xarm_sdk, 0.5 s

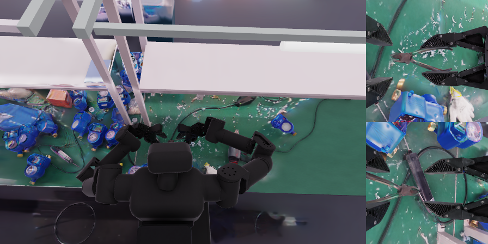R 362 -29 135, -5 57 -82, 100 7 -1, 50. L 352 58 141, 1 -62 -79, -100 -2 0, 56. Camera -130 -44 1355, 46 -1 -89, 2 -100 2
right.set_servo_cartesian([361.9, -28.8, 134.6, -179.6, -34.7, 94.1])
right.set_gripper_position(391)
left.set_servo_cartesian([352.3, 58.2, 141.5, 179.9, -38.0, -88.7])
left.set_gripper_position(438)

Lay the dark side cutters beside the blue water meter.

right.set_servo_cartesian([359.6, -11.4, 137.0, -179.7, -35.0, 94.3])
right.set_gripper_position(49)
left.set_servo_cartesian([357.0, 46.5, 137.7, 180.2, -37.9, -88.8])
left.set_gripper_position(440)
